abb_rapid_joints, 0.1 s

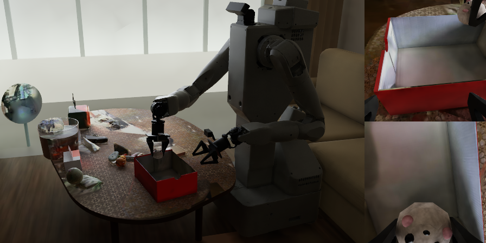R joints -45 -5 56 74 43 -54 83, 609 162 148, 9 20 -98, 99 -6 8, 49. L joints -31 3 2 -125 4 27 0, 438 248 138, 92 2 -40, 2 -100 1, 90. Camera 1034 1712 892, -31 -89 -34, -94 33 0
T_ROB_R: MoveAbsJ [-45.3,-5.3,55.8,73.7,42.9,-53.8,83.1], vmax, fine, tool0;
T_ROB_R: g_MoveTo 48.6;
T_ROB_L: MoveAbsJ [-31.5,2.7,2.3,-125.4,3.9,27.1,-0.2], vmax, fine, tool0;
T_ROB_L: g_MoveTo 89.5;

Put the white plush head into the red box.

T_ROB_R: MoveAbsJ [-44.8,-1.5,55.4,70.1,42.5,-52.2,80.2], vmax, fine, tool0;
T_ROB_R: g_MoveTo 42.7;
T_ROB_L: g_MoveTo 89.3;
